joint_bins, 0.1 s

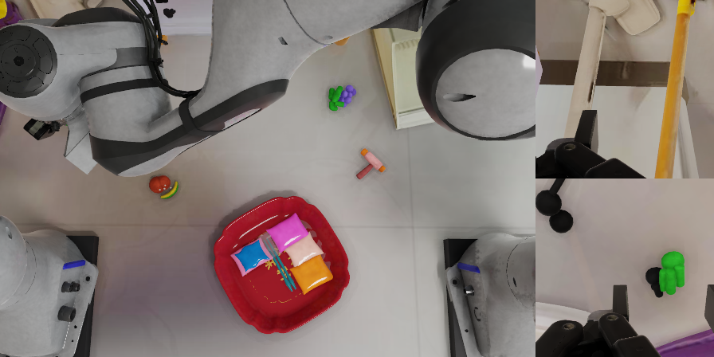R joints 38 47 40 -94 -55 140 53, 262 322 106, 21 25 -94, -77 63 -1, 52. L joints 4 -64 8 -160 3 127 5, 350 446 416, 51 0 -86, -2 100 -2, 89. Camera -13 -4 860, 21 1 -98, 1 -100 -1

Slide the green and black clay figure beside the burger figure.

131 132 127 134 128 128 126 149 128 128 128 128 128 128 128 255
